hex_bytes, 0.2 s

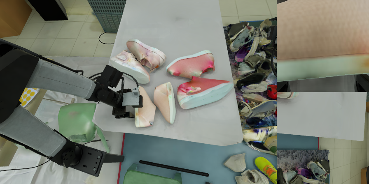R 417 436 412, -38 62 69, 2 -74 67, 95. L -113 587 214, 47 88 -2, -2 -1 -100, 72. Camera 630, -13 89 44, 99 15 0

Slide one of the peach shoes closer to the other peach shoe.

8008008008008008000588057C26368438087FC415
